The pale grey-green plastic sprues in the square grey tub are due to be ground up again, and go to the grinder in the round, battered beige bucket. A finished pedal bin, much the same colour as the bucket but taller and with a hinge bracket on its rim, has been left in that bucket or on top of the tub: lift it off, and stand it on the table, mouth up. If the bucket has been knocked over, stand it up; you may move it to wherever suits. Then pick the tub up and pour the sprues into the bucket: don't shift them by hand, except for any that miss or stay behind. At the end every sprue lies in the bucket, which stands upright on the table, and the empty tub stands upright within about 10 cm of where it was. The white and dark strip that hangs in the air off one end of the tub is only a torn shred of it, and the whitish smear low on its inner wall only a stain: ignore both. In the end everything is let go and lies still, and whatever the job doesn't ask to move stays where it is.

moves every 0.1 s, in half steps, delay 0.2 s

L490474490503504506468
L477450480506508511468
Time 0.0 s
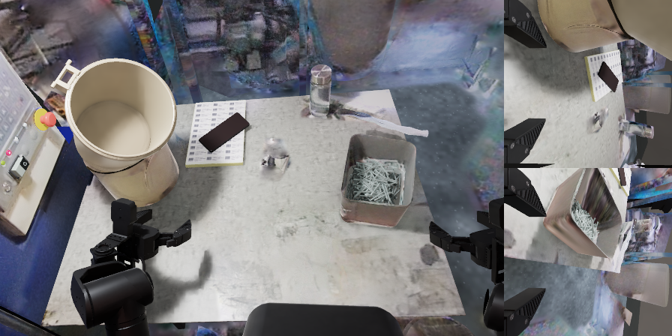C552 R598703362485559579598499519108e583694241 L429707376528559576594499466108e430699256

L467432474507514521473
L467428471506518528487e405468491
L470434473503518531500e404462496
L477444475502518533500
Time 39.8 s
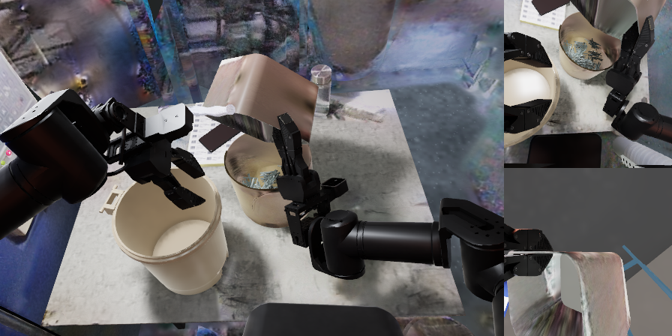C552 R502637391481422559435555552003e581649311 L459653358537592515506514401055e382606289

R501508501
R501508501
R501506501
R501504501
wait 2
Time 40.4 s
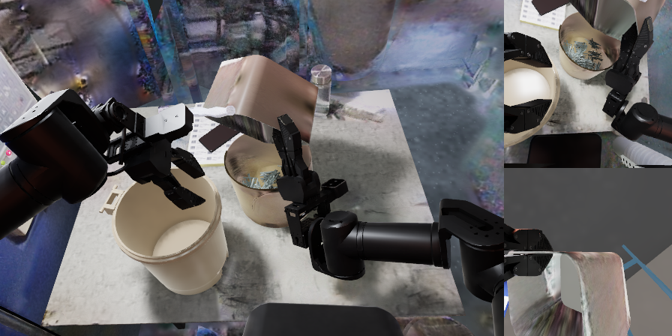C552 R502638391481422560435555552003e582649310 L459653358537592515506514401055e382606289

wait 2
R518490504494502503498
R535478507490502507498
R555466506487502516498
R565466505483502523498
R571474502479504527498
R569478501478504531498
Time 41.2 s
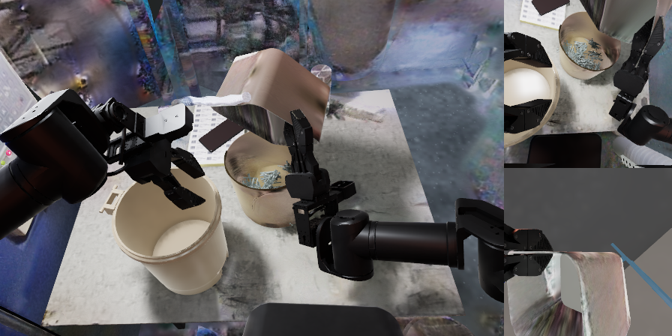C552 R511635392488427567432555548003e588647309 L459653358537592515506514401055e382606289

R571484499476504530498
R572488498476504530498e548516465
R573494496475504529498e546520461
R575502498475504529498
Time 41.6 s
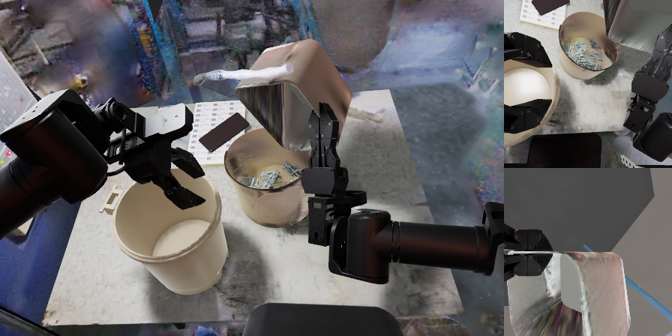C552 R525633393504439579422548541003e597647304 L459653358537592515506514401055e382606289

R572504498476506527498
R571506496476506527498
R568512496475504526498
R569514498476504524498e538504461
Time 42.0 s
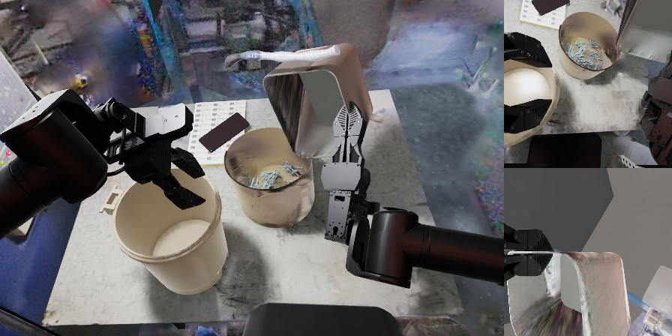C552 R540636393518459589415539535003e606649297 L459653358537592515506514401055e382606289

R566520498476504524498e533506463
R566528498473506524498
R561532498473504524498
R558532498476504524498
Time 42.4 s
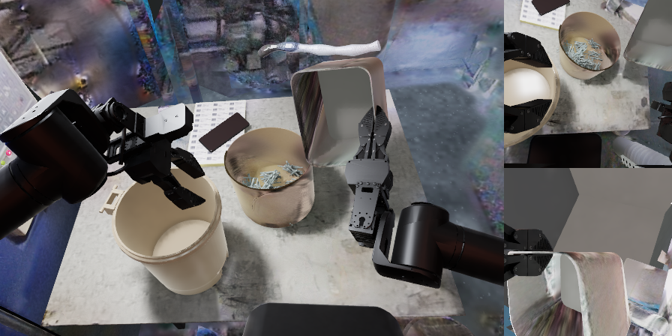C552 R554642393526482595410531531003e614648291 L459653358537592515506514401055e382606289

R555538498475506523498
R551542499472506523498
R545544502473504522498
R548548505473504522498
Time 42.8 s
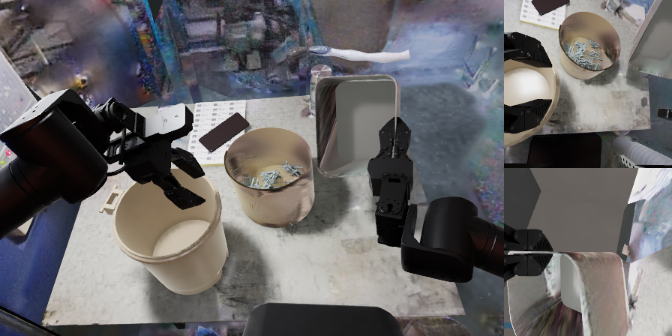C552 R565652393531508595406521528003e619646285 L459653358537592515506514401055e382606289

R544552504473506522498
R544552504473506522498
R537556505472504520498
R538556507471506519498
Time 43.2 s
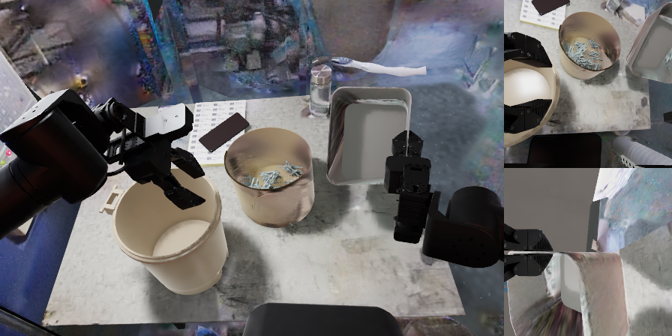C552 R573664393530533590404512527003e623643282 L459653358537592515506514401055e382606289

R531556508471504522498
R530552510472504520498e494504506
R528554508471504519498e490506513
R523560508471504522498
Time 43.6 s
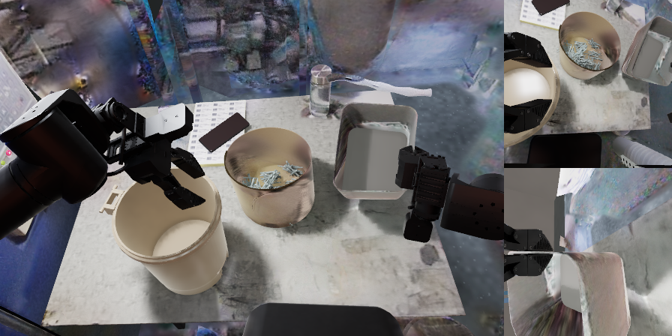C552 R580678393525557578404504528003e623642281 L459653358537592515506514401055e382606289

R520562508473504519498
R517556508476504516498
R507534507487502510498
R504528507494500506498
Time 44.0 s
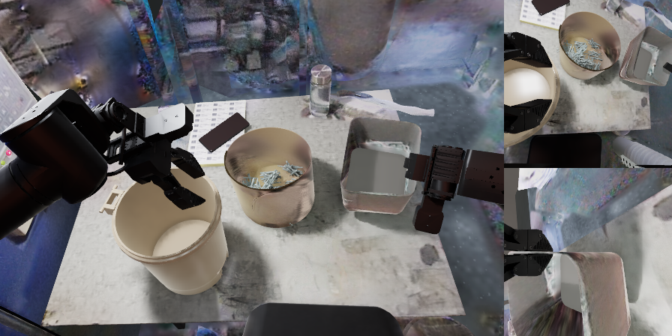C552 R585692394518575563405497530003e621643284 L459653358537592515506514401055e382606289

R501536504493500504498
R503540500493500504498
R499528501496500504498
R500522500
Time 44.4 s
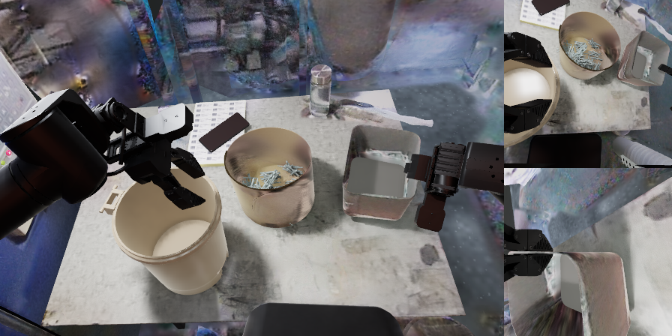C552 R586700395515580558405495531003e619644286 L459653358537592515506514401055e382606289

R496520501
R496518501
R496516501
R497514500
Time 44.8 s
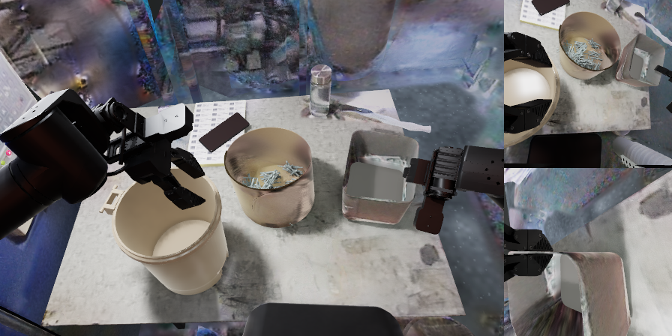C552 R586704395514581557405495531003e619645286 L459653358537592515506514401055e382606289

R497514500
R496514501
R496510501
R496504501
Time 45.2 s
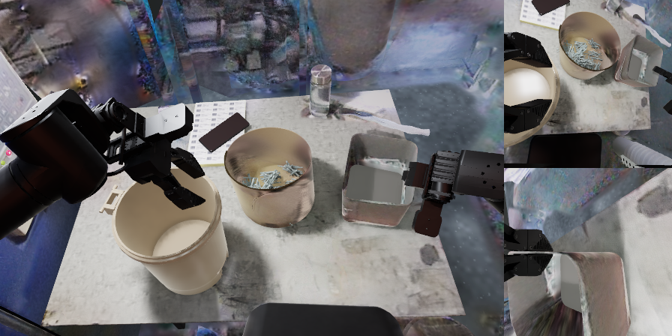C552 R586707395514581557405495531003e619646286 L459653358537592515506514401055e382606289

hold
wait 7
R499502499499500499534
R499502499499500499534
R500498500500500500527
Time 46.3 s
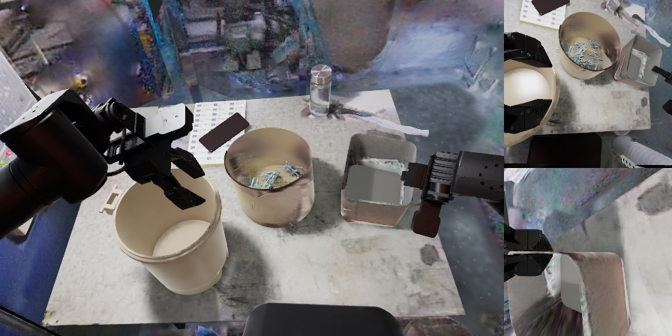C552 R586708395514581557405494531005e618646286 L459653358537592515506514401055e382606289

R501496501500500500511
R501496501
R501496501
hold
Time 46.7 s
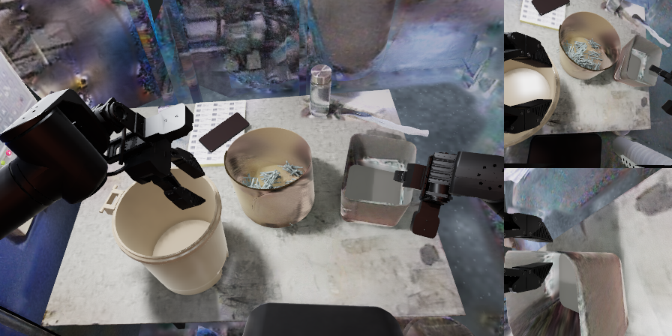C552 R586709395514581556405495531035e618646287 L459653358537592515506514401055e382606289

hold
R497476483500500500520
R493452468500500500520
R488428455503500500515
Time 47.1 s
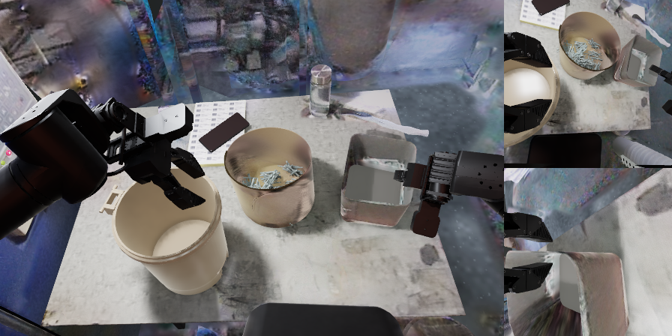C552 R586708394514582556405495531038e619646286 L459653358537592515506514401055e382606289

R487418445503500500506
R491428466
R499444493
R500468503
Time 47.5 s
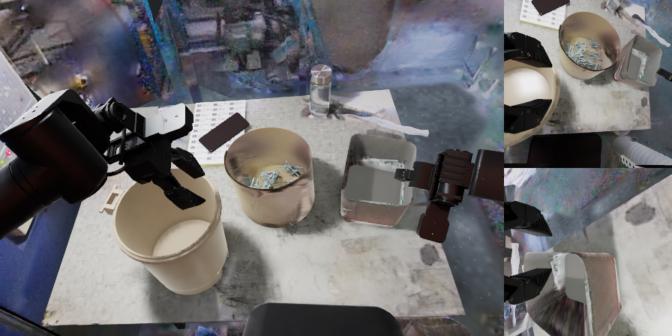C552 R584694385514582556405495532055e623642281 L459653358537592515506514401055e382606289

R500486503
hold
hold
hold
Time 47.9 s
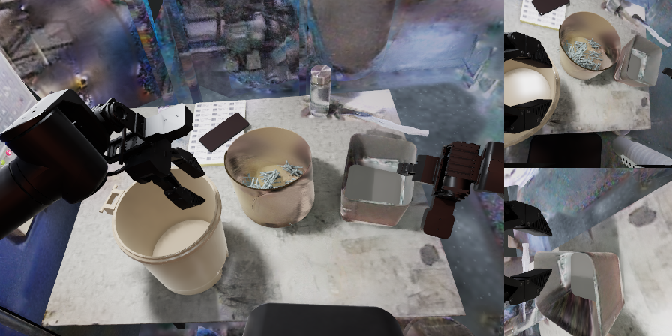C552 R583689385514581557405495531056e624640281 L459653358537592515506514401055e382606289

hold
hold
hold
hold
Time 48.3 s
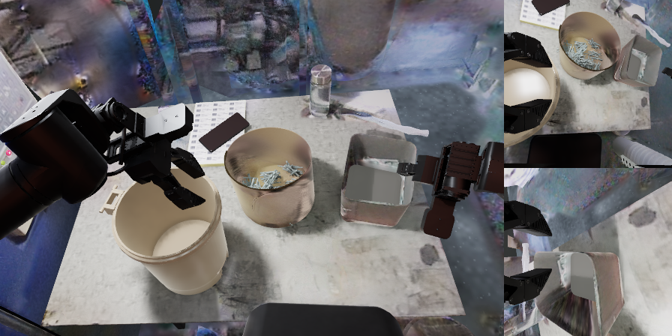C552 R584689385514581557405495531056e624640281 L459653358537592515506514401055e382606289

hold
hold
hold
hold
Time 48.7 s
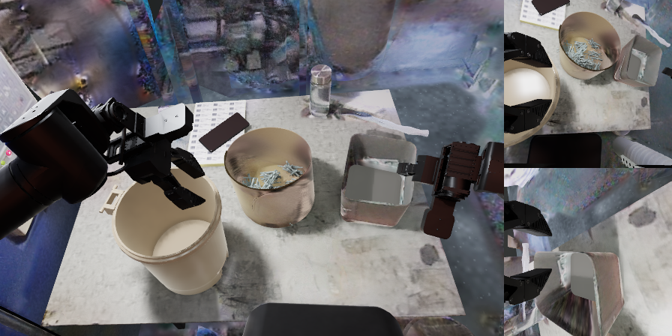C552 R584688384514581557405495531056e624640281 L459653358537592515506514401055e382606289

hold
hold
hold
hold
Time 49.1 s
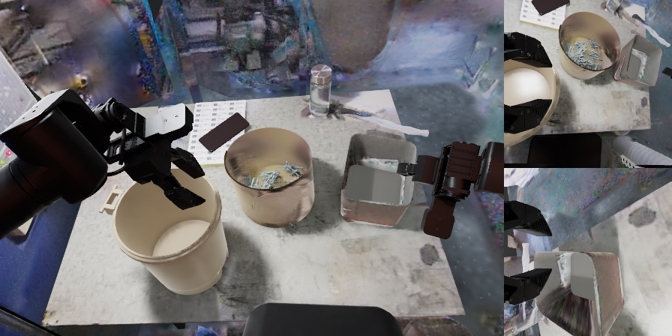C552 R584688384514581557405495531056e624640281 L459653358537592515506514401055e382606289

done
